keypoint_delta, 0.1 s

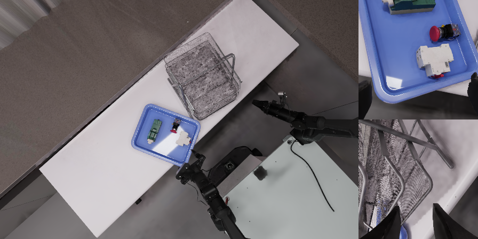R 387 1159 256, -74 46 49, 51 86 -2, 32. L 37 1127 -32, -34 77 53, 59 -26 76, 100. Camera 1288, 0 99 14, 100 0 0

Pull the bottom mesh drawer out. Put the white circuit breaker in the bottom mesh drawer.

R467514487511509510490502480 L500516542520526480537526468
